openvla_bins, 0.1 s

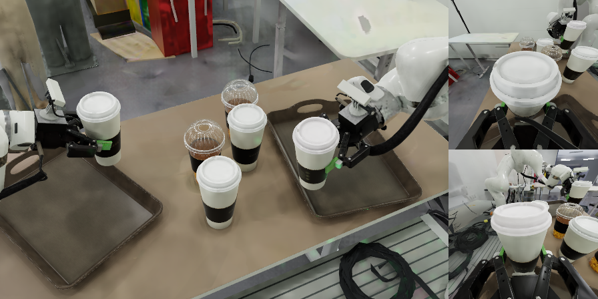R 196 20 942, -78 59 -19, -58 -58 58, 73. L -279 -35 1007, 81 1 59, 45 63 -63, 73. Camera 826, 0 -71 -71

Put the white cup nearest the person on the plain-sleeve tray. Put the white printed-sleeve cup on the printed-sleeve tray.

143 128 132 124 120 127 223 110 133 126 127 129 130 223
